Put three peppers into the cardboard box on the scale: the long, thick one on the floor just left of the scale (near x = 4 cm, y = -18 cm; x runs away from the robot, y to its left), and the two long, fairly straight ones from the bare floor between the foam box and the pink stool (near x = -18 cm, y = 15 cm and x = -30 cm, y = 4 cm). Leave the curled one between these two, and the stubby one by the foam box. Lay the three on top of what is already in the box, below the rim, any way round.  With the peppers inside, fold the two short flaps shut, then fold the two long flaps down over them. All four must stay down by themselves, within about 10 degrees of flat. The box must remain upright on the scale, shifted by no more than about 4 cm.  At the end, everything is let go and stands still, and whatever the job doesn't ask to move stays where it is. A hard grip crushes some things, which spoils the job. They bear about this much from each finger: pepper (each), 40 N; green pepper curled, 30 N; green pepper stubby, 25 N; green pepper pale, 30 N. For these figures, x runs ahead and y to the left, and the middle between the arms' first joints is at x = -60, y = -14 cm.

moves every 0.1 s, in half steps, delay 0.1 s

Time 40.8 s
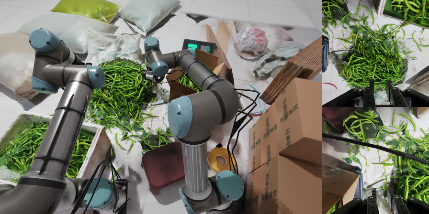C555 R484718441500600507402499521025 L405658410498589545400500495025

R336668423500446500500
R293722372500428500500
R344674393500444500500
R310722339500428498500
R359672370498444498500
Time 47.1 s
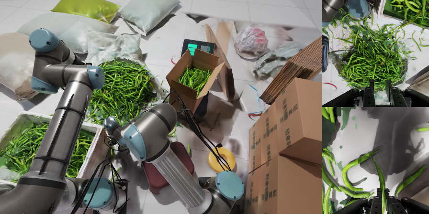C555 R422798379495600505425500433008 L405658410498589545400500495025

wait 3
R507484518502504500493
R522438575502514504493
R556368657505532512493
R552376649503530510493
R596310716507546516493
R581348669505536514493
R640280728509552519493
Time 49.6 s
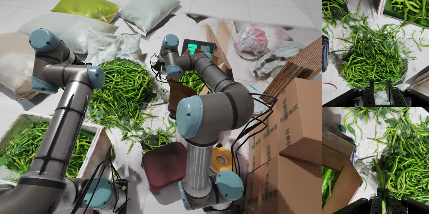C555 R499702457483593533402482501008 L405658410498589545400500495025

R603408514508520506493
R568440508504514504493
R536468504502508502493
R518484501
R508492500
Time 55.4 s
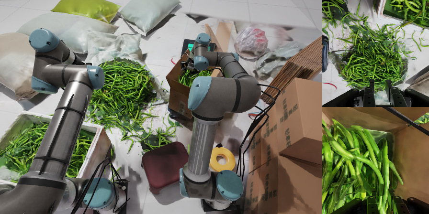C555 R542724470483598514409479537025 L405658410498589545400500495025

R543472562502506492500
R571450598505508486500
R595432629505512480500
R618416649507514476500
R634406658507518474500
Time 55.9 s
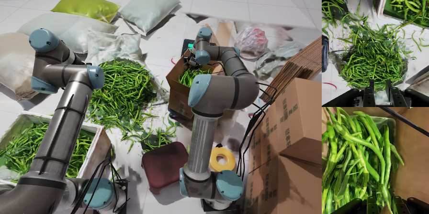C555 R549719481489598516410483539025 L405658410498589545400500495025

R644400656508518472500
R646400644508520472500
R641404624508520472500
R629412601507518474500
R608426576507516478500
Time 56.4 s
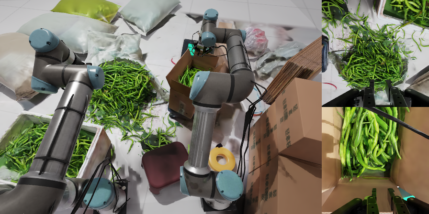C555 R569705503504598520412494547025 L405658410498589545400500495025

R581444553505512484500
R554462533503508490500
R531478518502504494500
R518488509
R508492504
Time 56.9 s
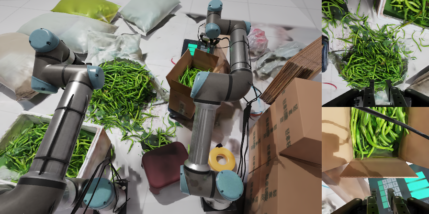C555 R581697511513597522415500552025 L405658410498589545400500495025

R506496502
R504496500
hold
hold
R500510498500500500476
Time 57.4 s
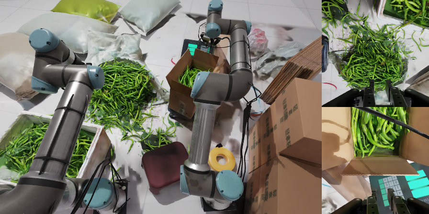C555 R582697512514597522415500552025 L405658410498589545400500495025

R498520498500500500476
R496532496500500500476
R496536496
R494540494500500500488
R494542494
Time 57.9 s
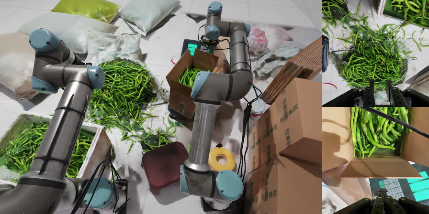C555 R582700511514597522415500552001 L405658410498589545400500495025

R492544492
R492544492
R487540485
R485536481
R479528475
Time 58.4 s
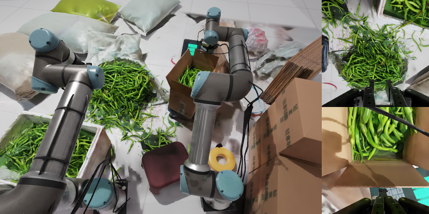C555 R581707510514597522415500552001 L405658410498589545400500495025

R478524469
R474520465
R474516463
R472514462
R472514460
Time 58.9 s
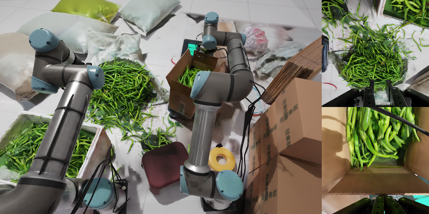C555 R578711506514597522415500552001 L405658410498589545400500495025

R472514460
R472514460
R472514460
R472514460
R472514460
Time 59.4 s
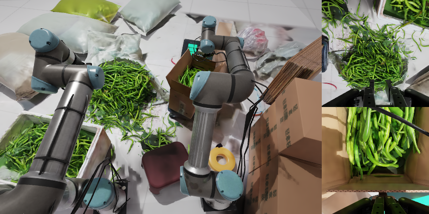C555 R575714500514597522415500552001 L405658410498589545400500495025

R474514461
R474518463
R476522465
R478526469
R478530471
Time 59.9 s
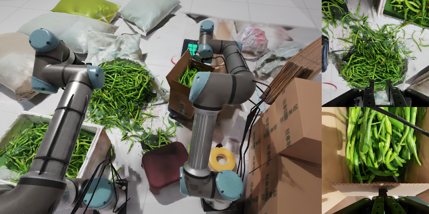C555 R572716494514597522415500552001 L405658410498589545400500495025

R480532471
R479532473
R481536475
R485536479
R489530485
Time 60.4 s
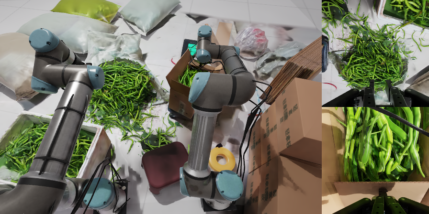C555 R569722490514597522415500552001 L405658410498589545400500495025

R491528489
R492528492
R492526494
R494522496
R494516496
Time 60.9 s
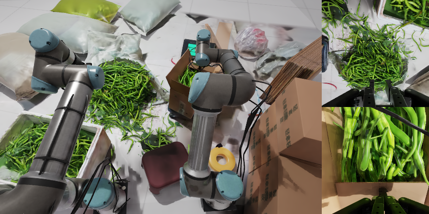C555 R568726489514597522415500552001 L405658410498589545400500495025

R494500498
R496484498
R496472498
R496460498
R496450500
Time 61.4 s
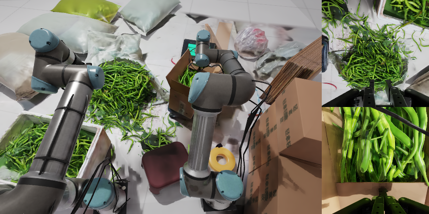C555 R568726489514597522415500552001 L405658410498589545400500495025

R496448500
R496460500
R496470500
R496482500
R496488500
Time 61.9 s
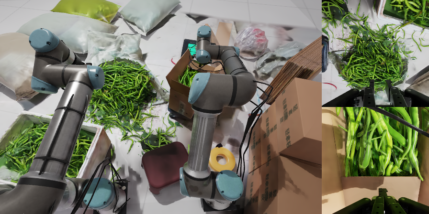C555 R568720489514597522415500552001 L405658410498589545400500495025

R496492500
R496494500
R496496500
hold
hold
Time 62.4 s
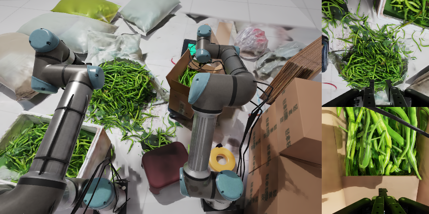C555 R568719489514597522415500552001 L405658410498589545400500495025

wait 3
R487492485
R451468447
R400438386
R352410318
R371424337
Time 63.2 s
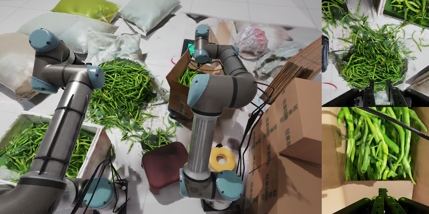C555 R562715483514597522415500552001 L405658410498589545400500495025

R353418290
R395444338
R383444297
R384450269
R408464311
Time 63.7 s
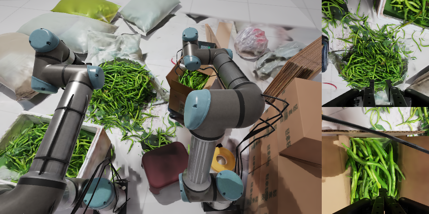C555 R542703455514597522415500552001 L405658410498589545400500495025

R418472309
R442484347
R462490390
R478496431
R488500461
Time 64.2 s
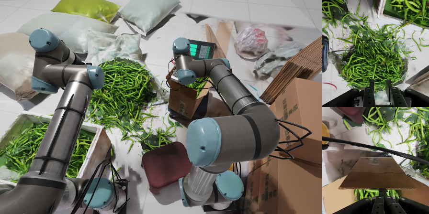C555 R530699429513597522415500552001 L405658410498589545400500495025

R495502482
R497502490
R498502496
hold
hold
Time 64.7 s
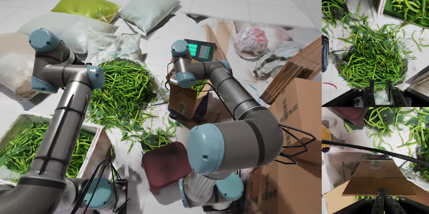C555 R529698426514597522415500552001 L405658410498589545400500495025

R502512502
R504524504
R504534506
R506542508
R507546510
R507546512
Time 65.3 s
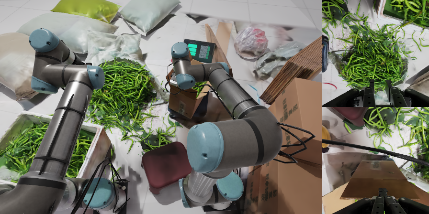C555 R529702426514597522415500552001 L405658410498589545400500495025

R511544517
R513540523
R518534529
R520530533
R522526537
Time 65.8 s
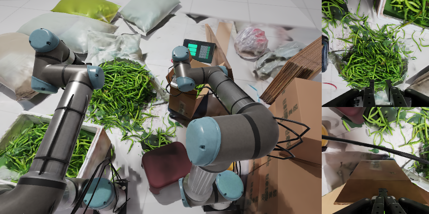C555 R531708428514597522415500552001 L405658410498589545400500495025

R524524539
R524520541
R524520541
R524520541
R524520541
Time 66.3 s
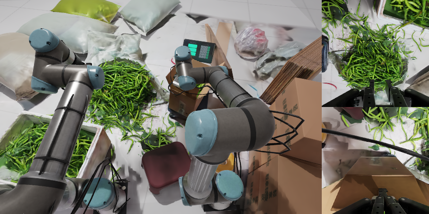C555 R534711434514597522415500552001 L405658410498589545400500495025

R524520541
R524518541
R524522539
R522524537
R520530535
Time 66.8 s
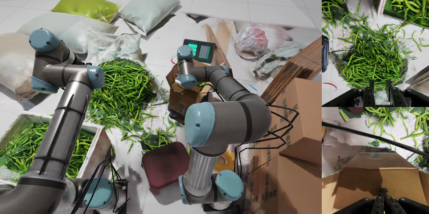C555 R537715439514597522415500552001 L405658410498589545400500495025

R518532533
R518534533
R518536531
R516538529
R513540525
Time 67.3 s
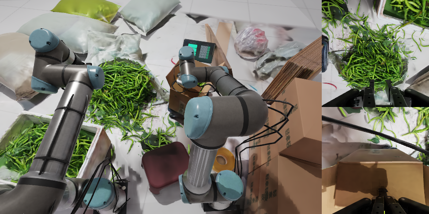C555 R540719443514597522415500552001 L405658410498589545400500495025

R509530519
R507530514
R507530510
R506530508
R506524506
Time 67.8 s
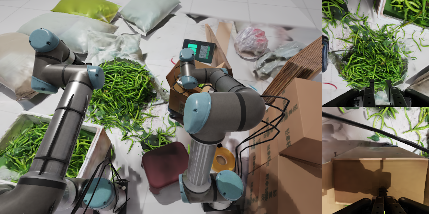C555 R541724446514597522415500552001 L405658410498589545400500495025

R504518504
R502500504
R502484502
R502470502
R502458504
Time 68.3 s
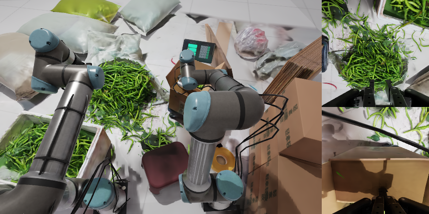C555 R541726446514597522415500552001 L405658410498589545400500495025

R502452504
R502450504
R502460504
R502472504
R502482504
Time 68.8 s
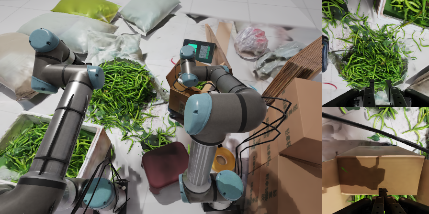C555 R541720446514597522415500552001 L405658410498589545400500495025

R502490504
R502494504
hold
hold
hold
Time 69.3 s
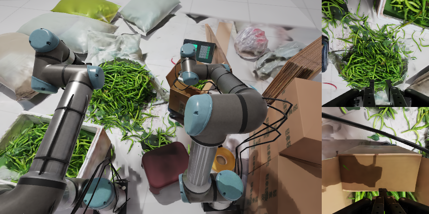C555 R542718447514597522415500552001 L405658410498589545400500495025

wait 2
R498500504
R493494520
R486484545498500502500
R476472573496500504500
R465460598494500504500
R454452618492500506500
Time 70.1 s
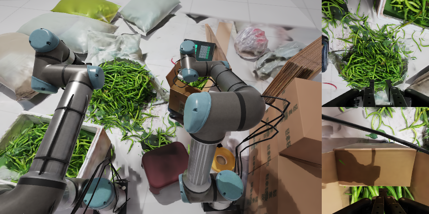C555 R541716452513597522415500552001 L405658410498589545400500495025

R447446629492500506500
R439442635490500505500
R435442633490500505500
R433446625490500505500
R434450613490500505500
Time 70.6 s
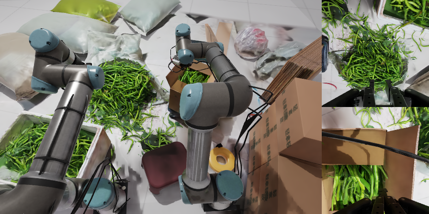C555 R533707471510598518415500552001 L405658410498589545400500495025

R437458597490500505500
R444464579492500504500
R453474560492500504500
R464482540
R475490525
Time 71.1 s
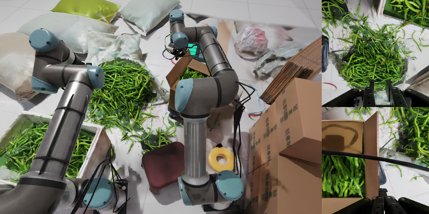C555 R524701485508599513415500552001 L405658410498589545400500495025

R483496513
R490498505
R494500502
R496502500
hold
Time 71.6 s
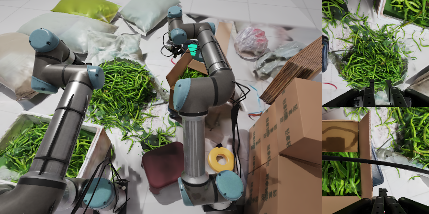C555 R522699488507599512415500552001 L405658410498589545400500495025

hold
R500514498
R502524496
R504534496
R506540496
R508542496
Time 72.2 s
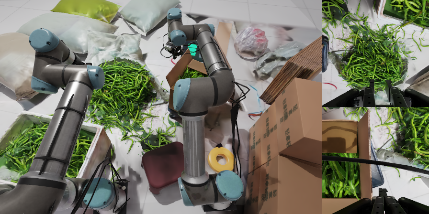C555 R522702488507599511415500552001 L405658410498589545400500495025

R508542496
R512540495
R516538493
R523532489
R529528486
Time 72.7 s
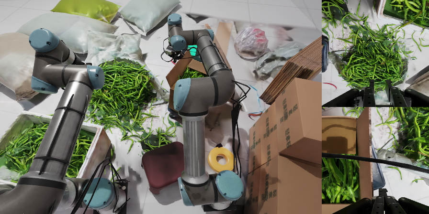C555 R523709487507599511415500552001 L405658410498589545400500495025

R535520482
R537514478
R541510476
R543506476
R543506474
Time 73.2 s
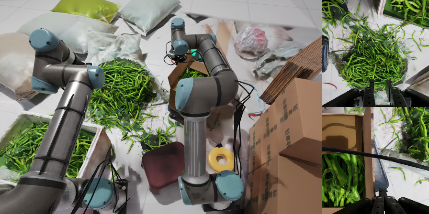C555 R527713484507599511415500552001 L405658410498589545400500495025

R543504474
R543504474
R543504474
R543504474
R543504474
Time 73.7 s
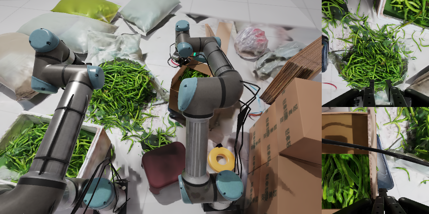C555 R533714480507599511415500552001 L405658410498589545400500495025

R543504474
R543504474
R545504474
R545504476
R543504476
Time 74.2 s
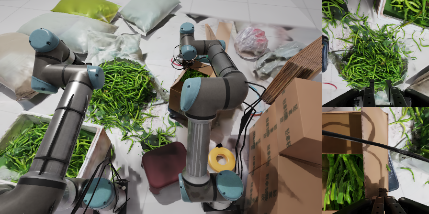C555 R539715477507599511415500552001 L405658410498589545400500495025

R543506476
R539512478
R537520478
R533526480
R531528482
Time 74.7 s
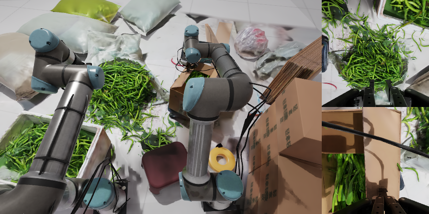C555 R545717473507599511415500552001 L405658410498589545400500495025

R529532484
R529532484
R523524487
R519524489
R517524491
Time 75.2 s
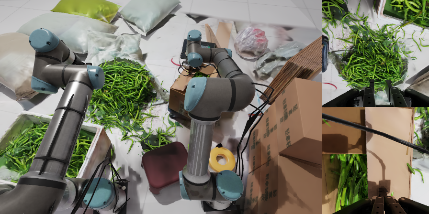C555 R549722471507599511415500552001 L405658410498589545400500495025

R512522493
R510516495
R508510496
R506494498
R504480498
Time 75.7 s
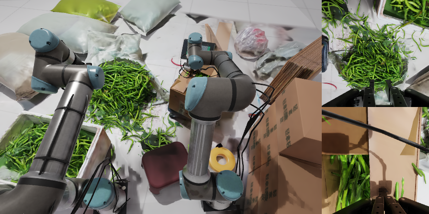C555 R550725470507599511415500552001 L405658410498589545400500495025

R504466500
R502456500
R502448500
R502446500
R502456500
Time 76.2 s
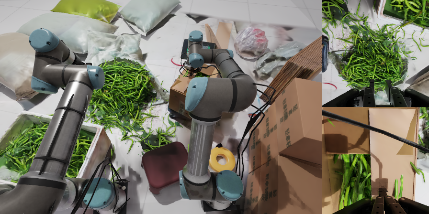C555 R550721470507599511415500552001 L405658410498589545400500495025

R502468500
R502480500
R502486500
R502492502
R500496502
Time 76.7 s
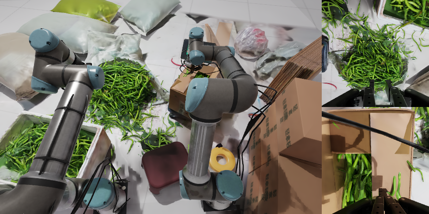C555 R550717470507599511415500552001 L405658410498589545400500495025

R500500500
hold
hold
hold
hold
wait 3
